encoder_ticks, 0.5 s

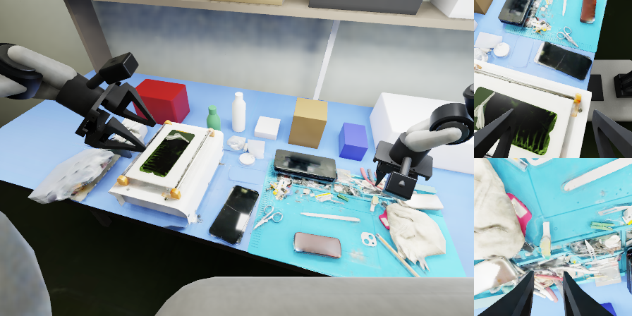R joints -83 66 -95 -94 -24 -33 -51, 406 -286 79, 1 -1 -100, 52 85 0, 26. L joints -76 88 -76 -106 45 -8 -71, 402 232 233, 1 -70 -71, -100 0 -1, 69. Torso joints 559. Base. Camera 65 60 511, 70 0 -71, 0 -100 0
1100,2794,969,978,1778,1672,1472,26,1179,3045,1182,845,2563,1957,1242,69,559,0,0,2048

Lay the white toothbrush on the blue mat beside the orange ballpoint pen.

1144,2763,982,1026,1717,1620,1521,25,1179,3045,1182,845,2563,1957,1242,70,559,0,0,2048
